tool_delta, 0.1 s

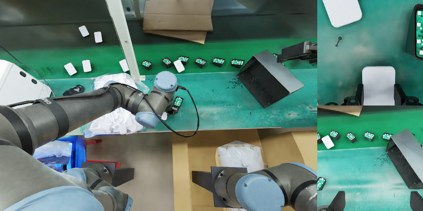R 374 354 279, -2 90 43, 100 3 -2, 87. L 8 739 258, 0 100 0, 96 0 -27, 44. Camera 765, -2 93 37, 100 2 0

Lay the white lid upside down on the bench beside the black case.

R494474522520485494501 L502503454499508501460
